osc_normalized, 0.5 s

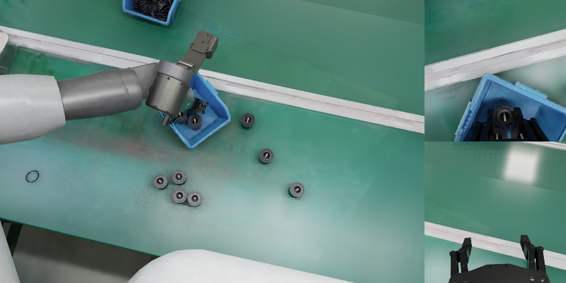R 460 -339 206, 77 19 -60, 26 -96 3, 72. L 426 156 40, 28 -5 -96, -20 -98 0, 30. Camera 126 45 903, 25 5 -97, 21 -98 0

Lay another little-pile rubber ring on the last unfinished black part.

[0.000, 0.000, 0.000, 0.000, 0.000, 0.000, -1.00, 0.001, 0.005, 0.001, -0.001, 0.003, 0.003, -0.25]
